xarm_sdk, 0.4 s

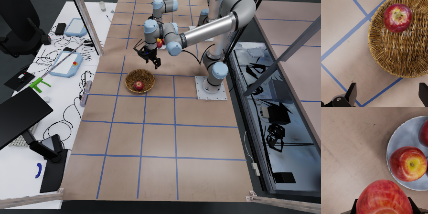R 475 -47 146, 0 -1 -100, -65 -76 1, 66. L 506 351 224, 0 0 -100, 77 -64 0, 88. Camera 452 1122 1017, -2 -47 -88, -100 -2 3
right.set_servo_cartesian([475.2, -47.2, 145.6, 179.6, 0.0, -40.4])
right.set_gripper_position(638)
left.set_servo_cartesian([505.8, 351.3, 223.5, -179.9, -0.2, 50.5])
left.set_gripper_position(850)

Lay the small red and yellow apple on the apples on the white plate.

right.set_servo_cartesian([448.6, -163.6, 144.4, 179.8, -0.3, -66.5])
right.set_gripper_position(248)
left.set_servo_cartesian([505.8, 351.3, 223.5, -180.0, -0.3, 50.5])
